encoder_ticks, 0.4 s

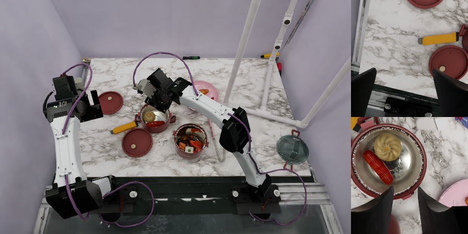R joints 48 131 126 -53 0 -20, 366 99 127, 34 40 -85, 90 -40 17, 38. L joints 15 69 74 -61 -1 0, 258 380 224, 54 15 -83, 27 -96 0, 86. Camera -169 51 972, 49 -2 -87, -1 -100 1
2596,3538,3483,1445,2049,1825,38,2213,2827,2889,1352,2038,2047,86

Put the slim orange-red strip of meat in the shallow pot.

2531,3548,3504,1350,2289,2101,41,2213,2827,2889,1352,2038,2047,86
